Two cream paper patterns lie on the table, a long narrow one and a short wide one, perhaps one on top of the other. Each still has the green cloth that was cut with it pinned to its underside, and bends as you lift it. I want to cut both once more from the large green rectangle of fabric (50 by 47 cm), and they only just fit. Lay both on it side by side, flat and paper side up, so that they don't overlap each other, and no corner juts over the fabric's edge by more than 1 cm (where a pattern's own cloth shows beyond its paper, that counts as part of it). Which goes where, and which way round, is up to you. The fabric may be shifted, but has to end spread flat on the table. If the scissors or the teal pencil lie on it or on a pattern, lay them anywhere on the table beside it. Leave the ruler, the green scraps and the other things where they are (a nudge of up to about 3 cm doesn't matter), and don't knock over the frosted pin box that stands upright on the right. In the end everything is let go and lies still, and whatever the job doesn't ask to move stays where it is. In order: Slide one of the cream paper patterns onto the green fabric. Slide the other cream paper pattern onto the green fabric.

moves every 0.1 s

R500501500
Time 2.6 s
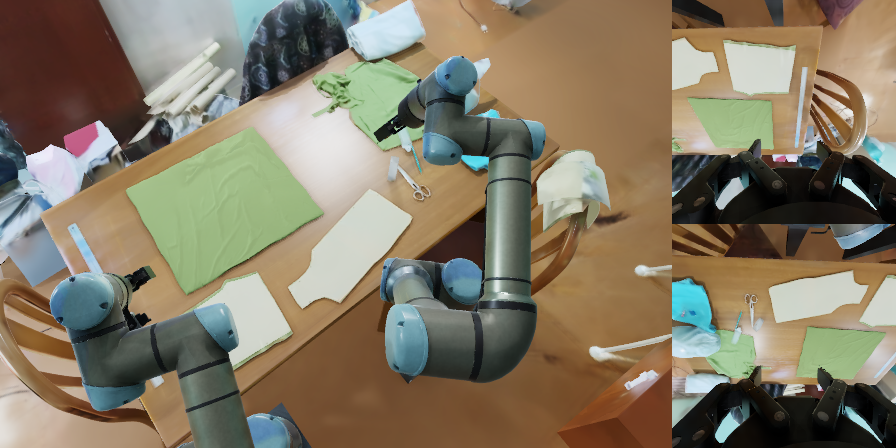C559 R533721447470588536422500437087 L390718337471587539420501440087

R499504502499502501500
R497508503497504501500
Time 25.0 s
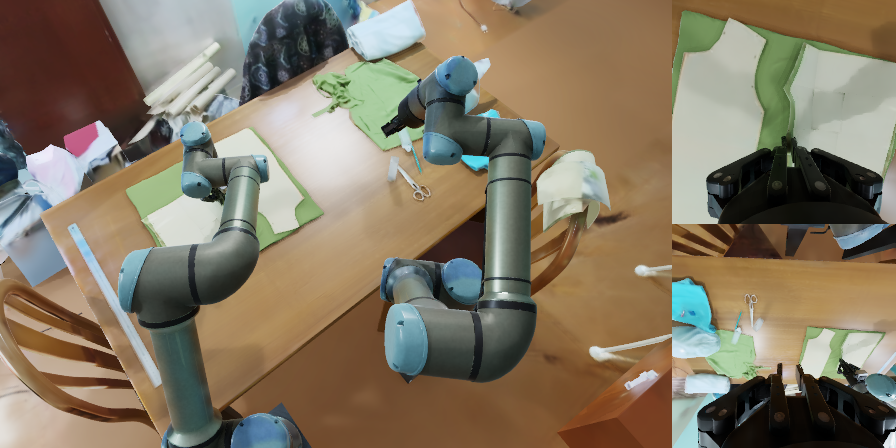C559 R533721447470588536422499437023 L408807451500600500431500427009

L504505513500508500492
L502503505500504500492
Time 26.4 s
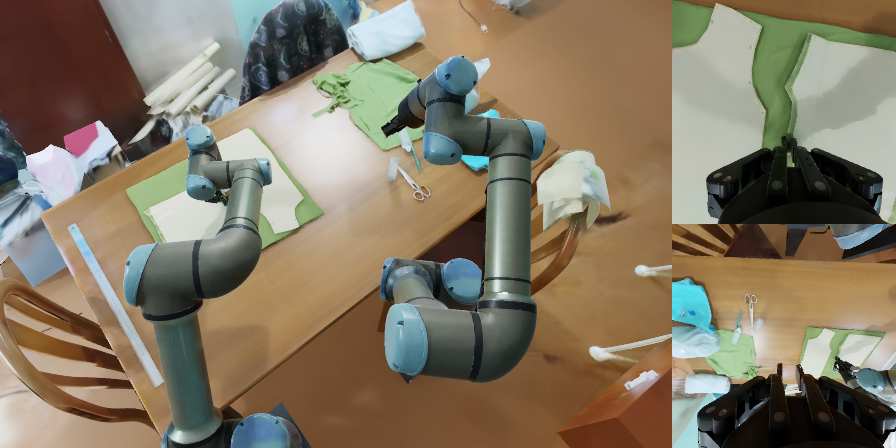C559 R533721447470588536422499437023 L408814453500600500428500431009

L500507499
L500505499500500500516
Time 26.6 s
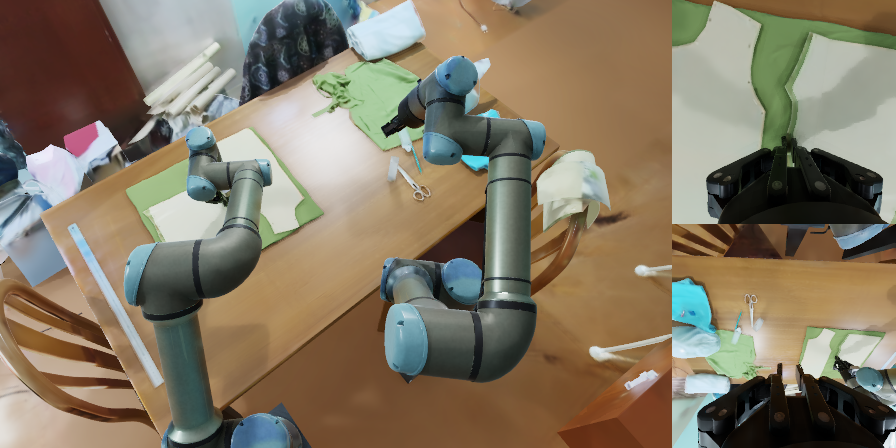C559 R533721447470588536422499437023 L408815453500600500428500431009

L500502500500500500516
L500500500500500500516
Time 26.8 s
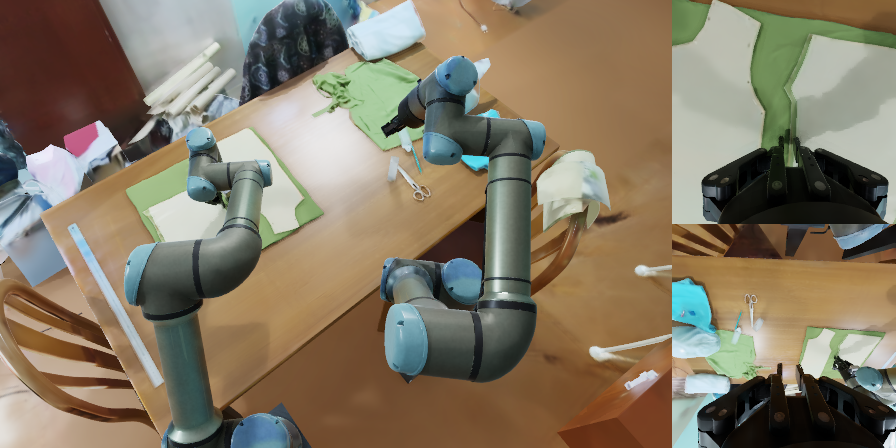C559 R533721447470588536422499437023 L408815453500600500428500431021

L500500500500500500507
L500494500
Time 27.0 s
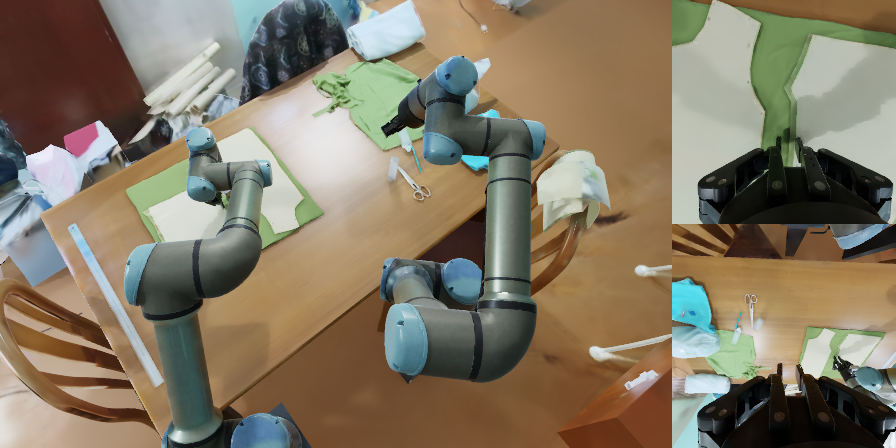C559 R533721447470588536422499437023 L408815453500600500428500431025

L500488500
L500482500
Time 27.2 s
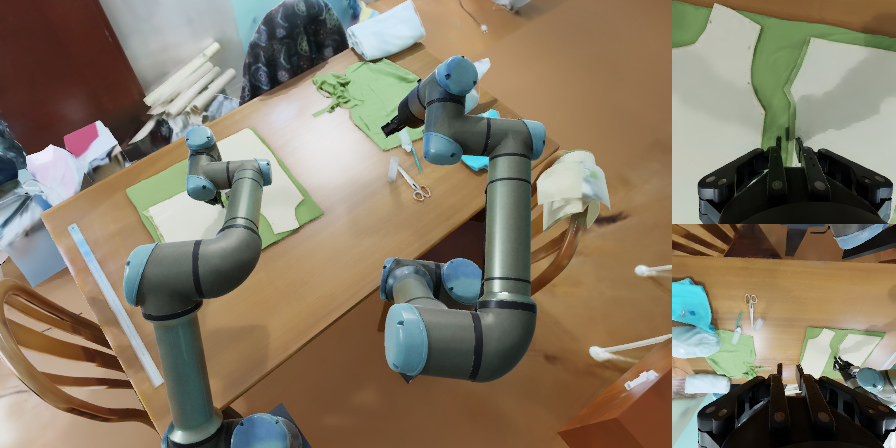C559 R533721447470588536422499437023 L409813453500600500428500431025

L500480501
L500483501
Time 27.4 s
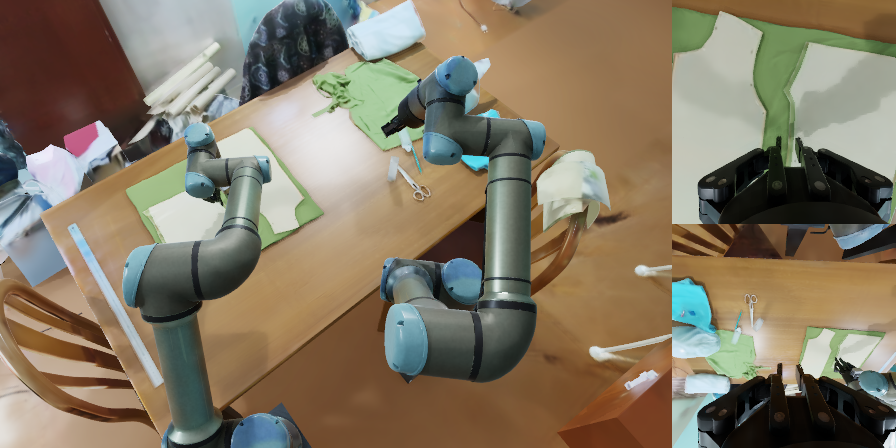C559 R533721447470588536422499437023 L409810453500600500428500431025

L500490501
L500495501
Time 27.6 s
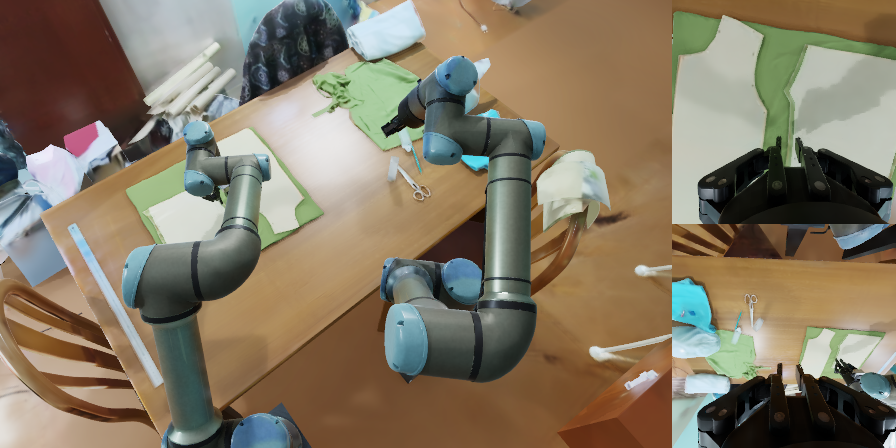C559 R533721447470588536422499437023 L409809453500600500428500431025

L500498501
L500498501
L500498501
L500498501
L500498501
hold
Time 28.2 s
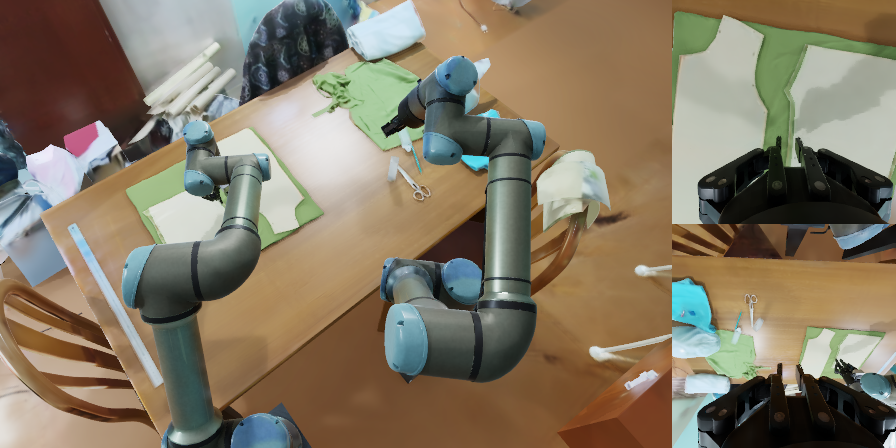C559 R533721447470588536422499437023 L408809453500600500428500431025

hold
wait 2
L499495498
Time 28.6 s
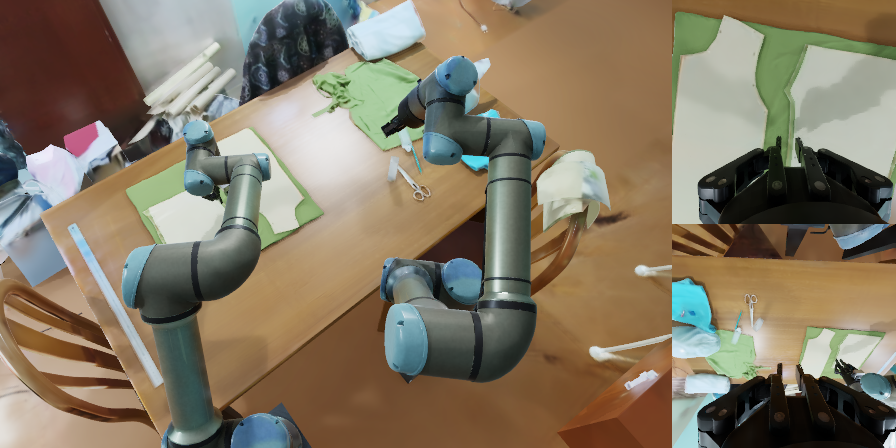C559 R533721447470588536422499437023 L409808453500600500428500431025

L495483493501500501500
L489464485503501501500
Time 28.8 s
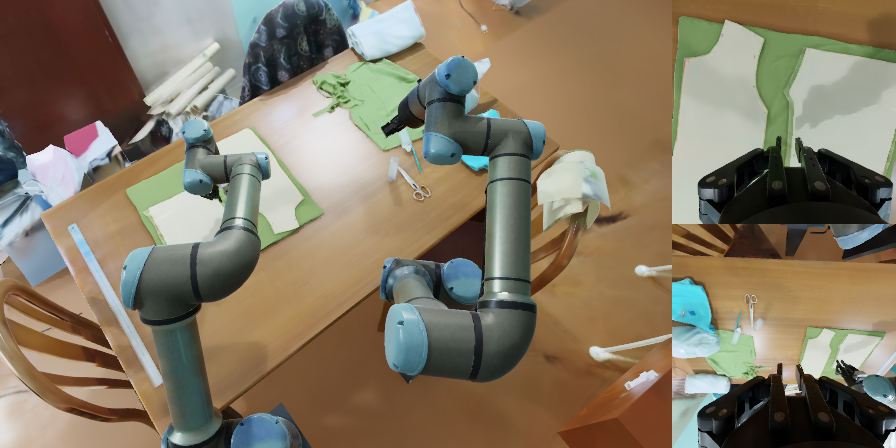C559 R533721447470588536422499437023 L408805452500600501427500431025

L482446475504501502500
L478430464506502502500
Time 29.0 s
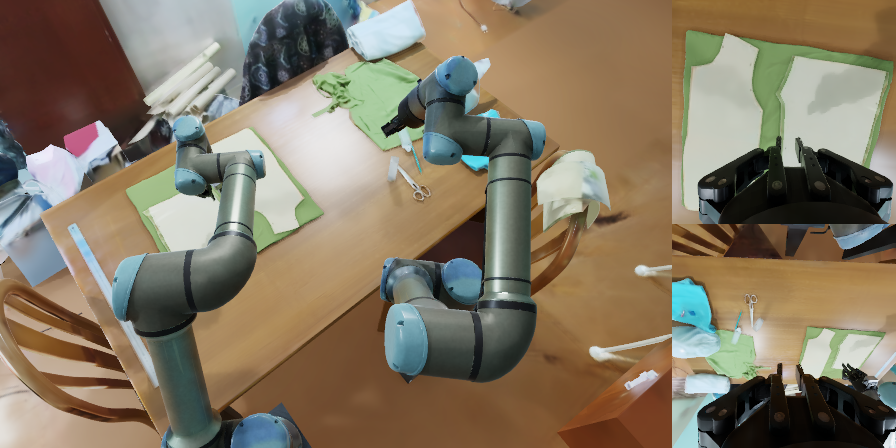C559 R533721447470588536422499437023 L405794448498600504427502432025

L476419453507502504500
L475412441508502504500
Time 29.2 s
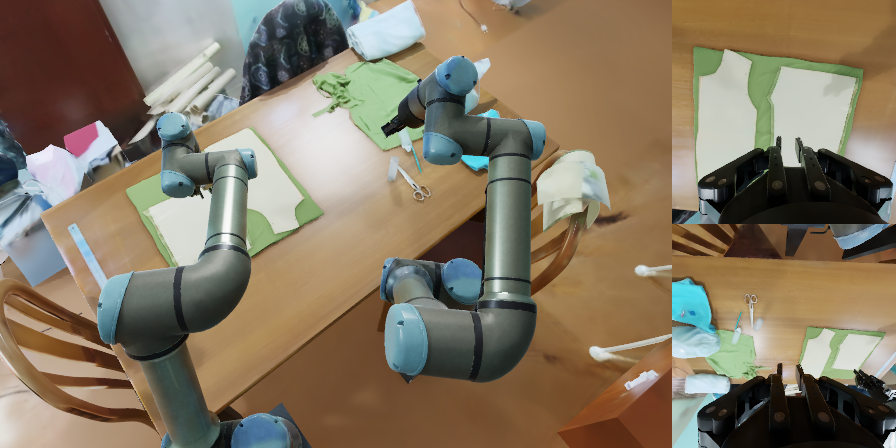C559 R533721447470588536422499437023 L400779439496600509426503433025

L475408431508502505500
L476410420509502506500
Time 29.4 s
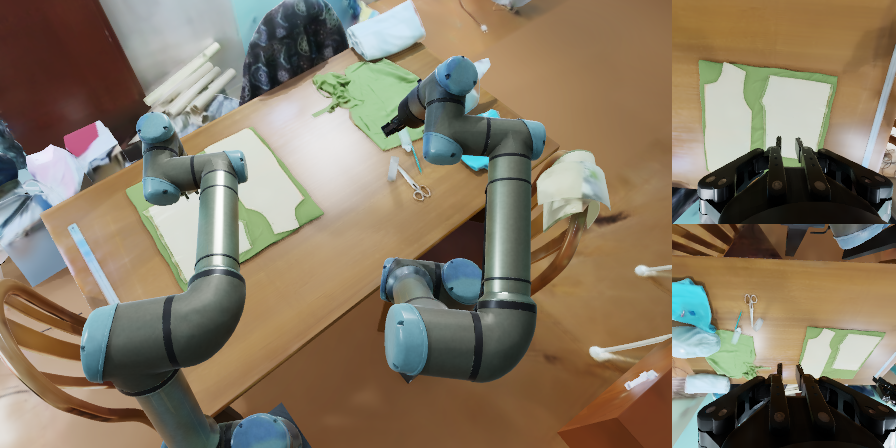C559 R533721447470588536422499437023 L396762426493599514425504434025

L478414411509503507500
L482422403509503507500
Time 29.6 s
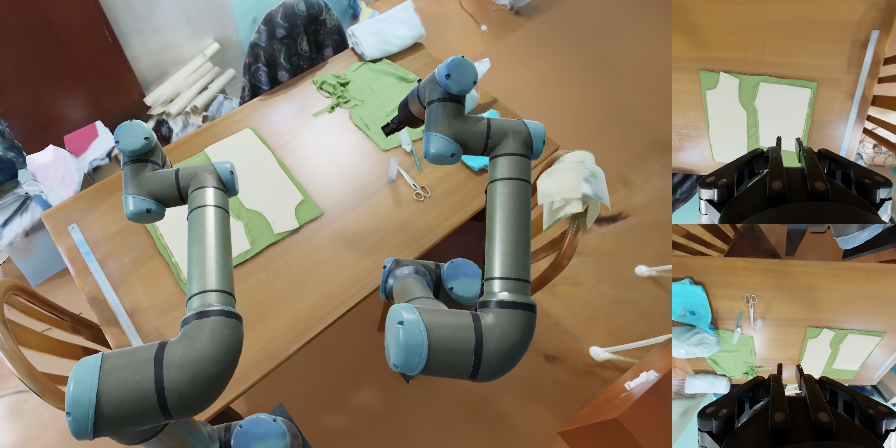C559 R533721447470588536422499437023 L392746410489597520423505436025

L486431399508502507500
L490441397508502508500
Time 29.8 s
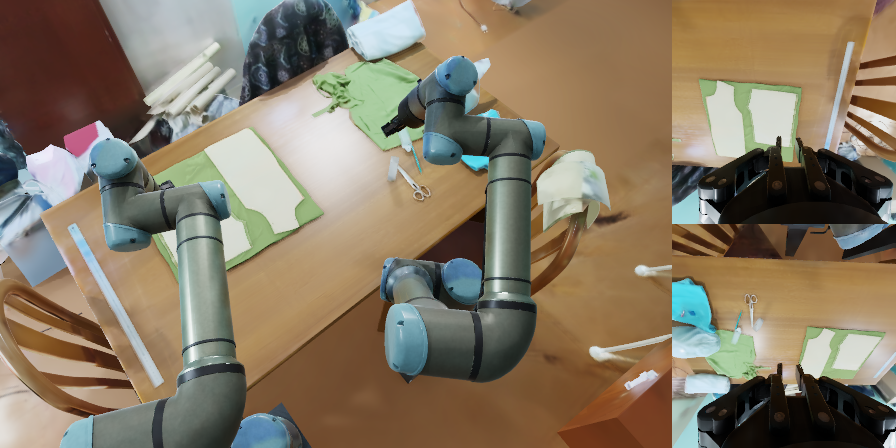C559 R533721447470588536422499437023 L390734391485596526422505437025

L493452400508501508500
L497464404507502508500
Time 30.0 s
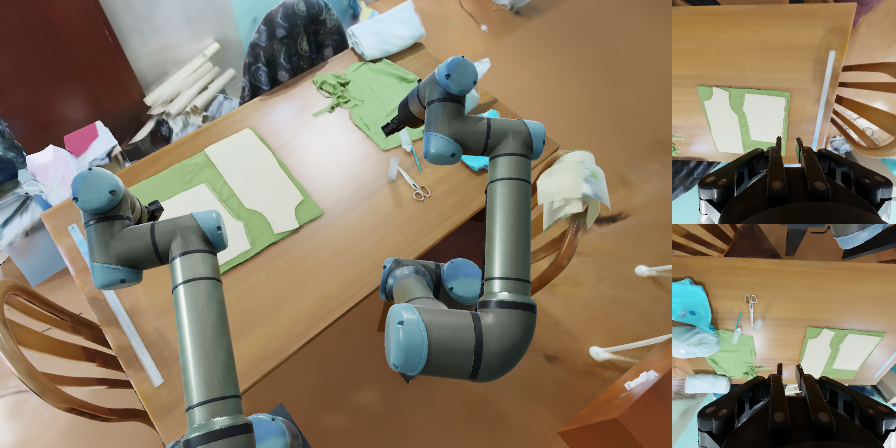C559 R533721447470588536422499437023 L389725373481593531421504438025

L500474411507501507500
L502483420506501507500
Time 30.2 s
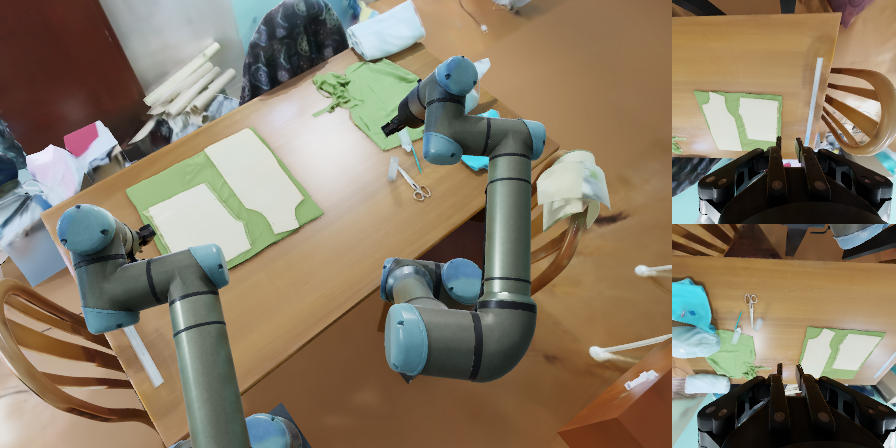C559 R533721447470588536422499437023 L389720358477591535421503439025

L503489432505500506500
L503494445503500505500
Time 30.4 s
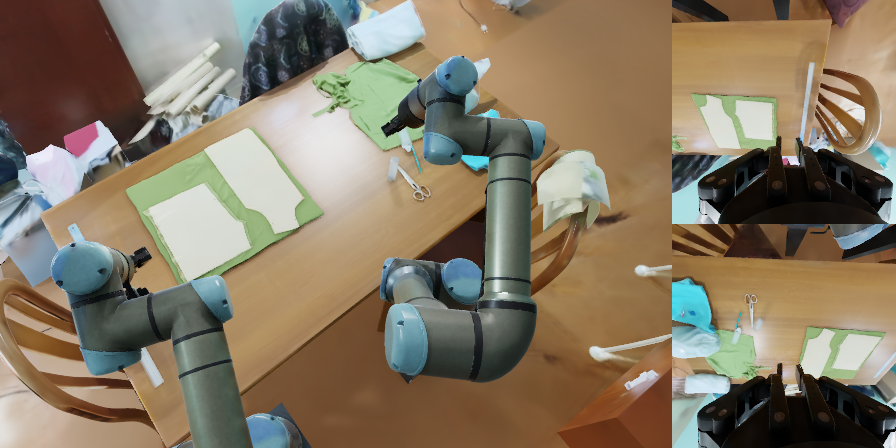C559 R533721447470588536422499437023 L390718346473589538420502440025

L503498460502500504500
L501501475
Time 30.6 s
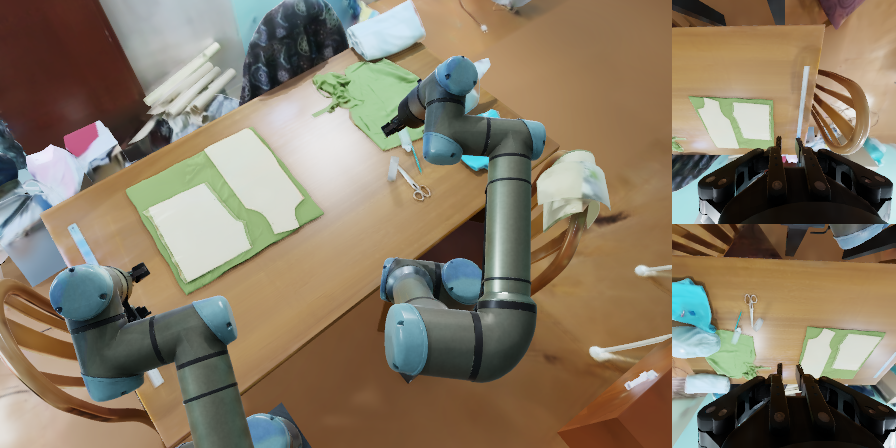C559 R533721447470588536422499437023 L390718339471587539420501440025

L501502489
L499502497
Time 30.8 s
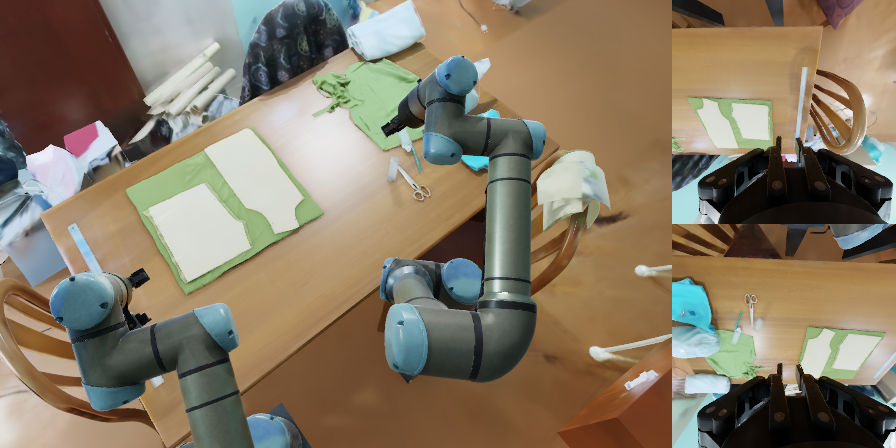C559 R533721447470588536422499437023 L390718337471587539420501440025

hold
hold
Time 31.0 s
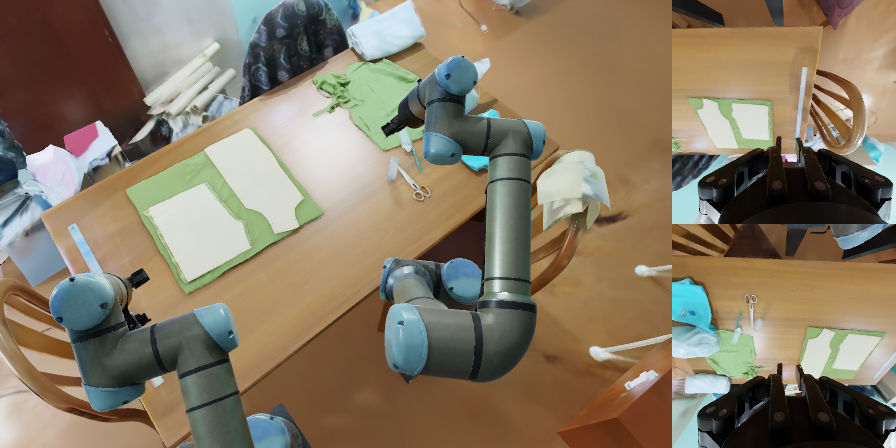C559 R533721447470588536422499437023 L390718337471587539420501440025

hold
hold
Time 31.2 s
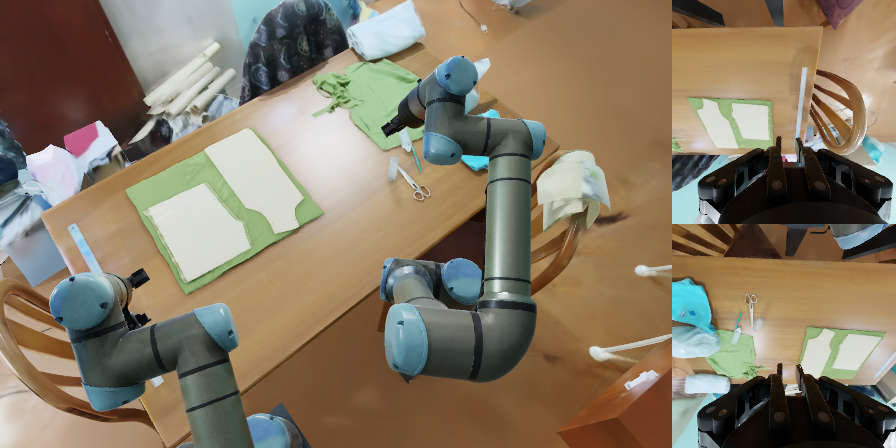C559 R533721447470588536422499437023 L390718337471587539420501440025

hold
hold
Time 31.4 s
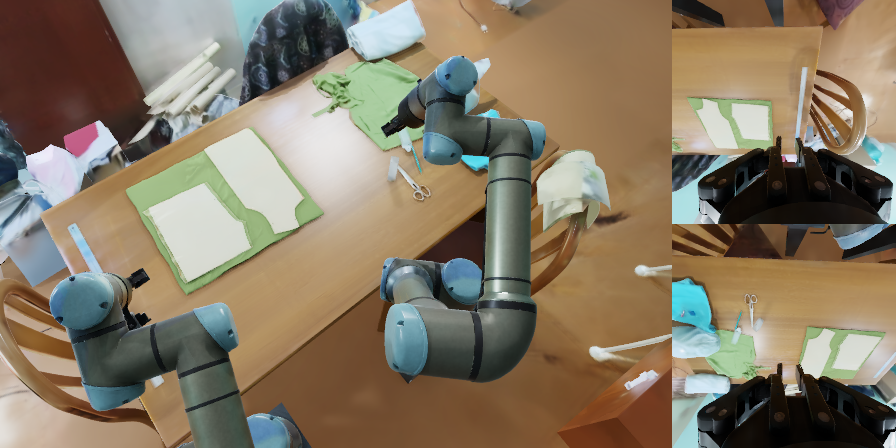C559 R533721447470588536422499437023 L390718337471587539420501440025

hold
hold
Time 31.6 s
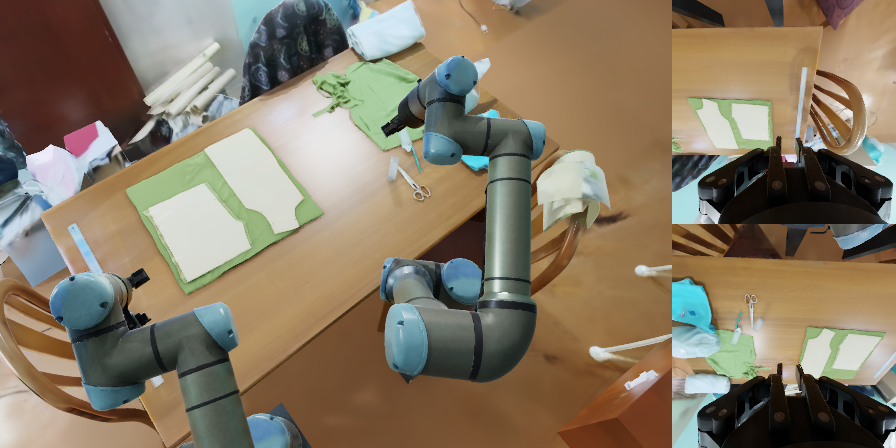C559 R533721447470588536422499437023 L390718337471587539420501440025

hold
hold
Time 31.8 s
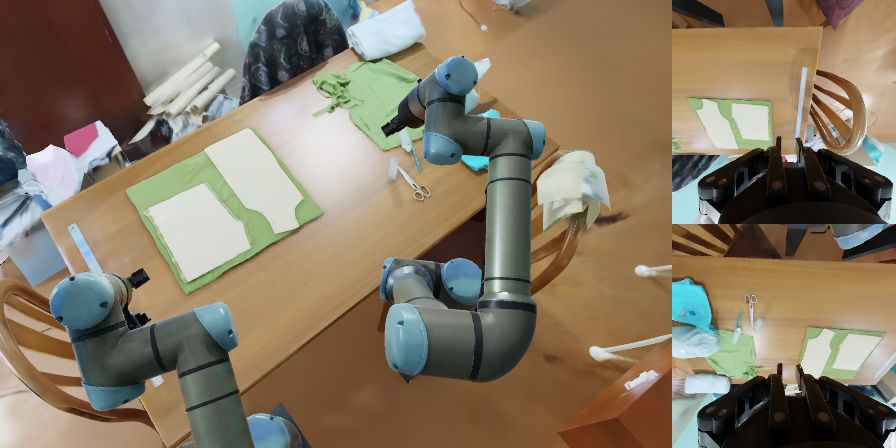C559 R533721447470588536422499437023 L390718337471587539420501440025

hold
hold
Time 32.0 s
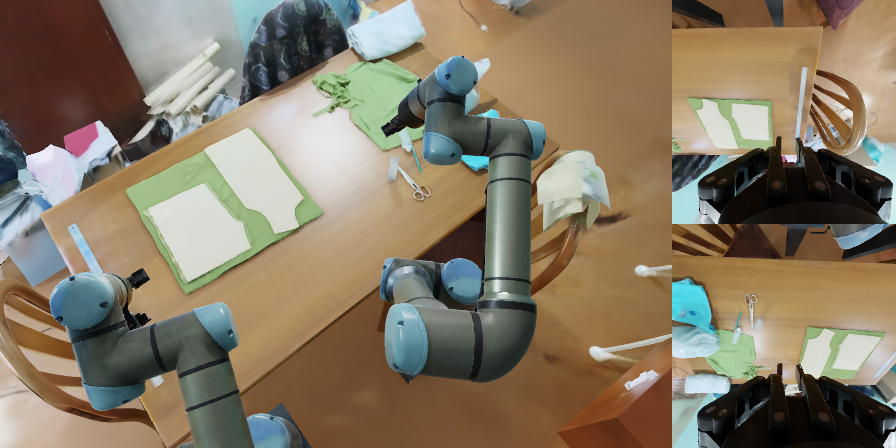C559 R533721447470588536422499437023 L390718337471587539420501440025

done
